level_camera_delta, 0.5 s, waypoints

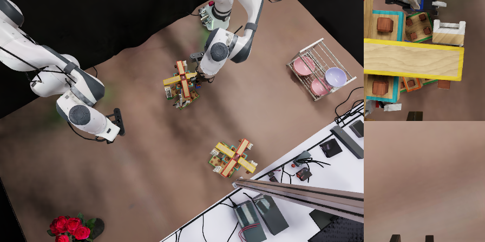R -346 1017 177, 0 100 0, 27 0 -96, 23. L 90 1046 456, -13 99 8, 95 10 29, 1. Camera 1329, 0 97 23, 100 0 0

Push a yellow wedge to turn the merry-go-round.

R500500500500500500501 L508491509490513487499
